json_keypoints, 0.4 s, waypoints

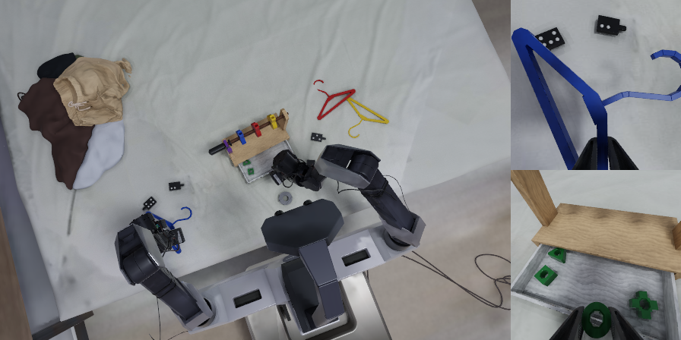R 337 -60 64, 45 24 -86, 37 -93 -6, 23. L 226 364 82, 10 -13 -99, -6 -99 13, 9. Camera 173 82 1302, 14 -5 -99, -34 -94 0
{"right": {"points": [282.0, -88.6, 167.3, 328.4, -40.1, 65.4, 344.6, -80.2, 63.0]}, "left": {"points": [214.3, 379.8, 200.2, 225.1, 349.5, 83.7, 226.9, 377.9, 80.0]}}

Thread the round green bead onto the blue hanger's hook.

{"right": {"points": [292.8, -109.4, 212.0, 324.7, -51.0, 111.6, 335.9, -67.1, 107.8]}, "left": {"points": [247.5, 341.9, 249.1, 270.8, 295.5, 140.5, 283.3, 310.9, 138.4]}}
